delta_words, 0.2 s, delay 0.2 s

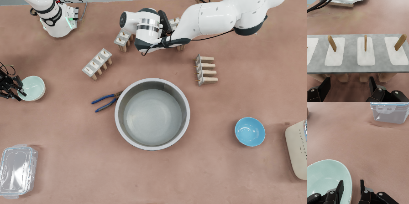R -699 997 376, 56 65 -51, -78 21 -59, 35. L 80 1013 723, 68 70 22, 30 1 -95, 73. Camera 1042, -3 95 32, 100 3 0

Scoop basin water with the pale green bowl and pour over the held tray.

R left 1 down 1 tipaway 0 open 1 L right 15 up 1 near 1 tipaway 0
